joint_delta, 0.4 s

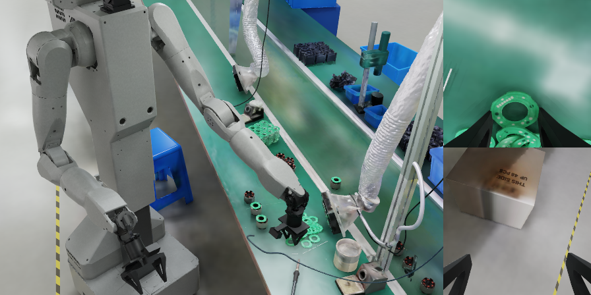R joints 5 -10 1 96 1 -37 0, 603 -291 156, 80 -9 -59, 3 -98 18, 89. L joints 37 9 -13 -31 -77 -7 67, 682 287 12, 0 0 -100, -99 11 0, 42. Torso joints -151. Base. Camera 1449 -777 1317, -61 56 -56, 67 74 0

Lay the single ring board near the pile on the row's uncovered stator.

L482496500463500506512492 B500500500
